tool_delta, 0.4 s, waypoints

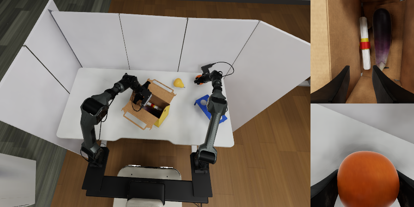R 358 1034 740, -18 86 48, 93 -1 37, 72. L -52 920 517, 36 93 6, -55 26 -79, 32. Camera 1067, 1 89 46, 100 -1 0

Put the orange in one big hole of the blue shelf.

R506498482500499499492 L507493476500500500501
